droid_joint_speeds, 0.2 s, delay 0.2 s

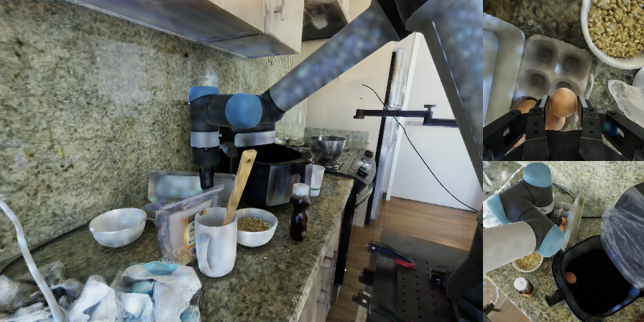R joints -186 -65 98 -123 -90 130, 618 69 87, -1 0 -100, -70 72 1, 34. Camera 212 534 357, 52 -82 -25, -84 -54 1

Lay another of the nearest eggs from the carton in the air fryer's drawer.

[0.00, 0.00, 0.00, 0.00, 0.00, 0.00, 0.61]
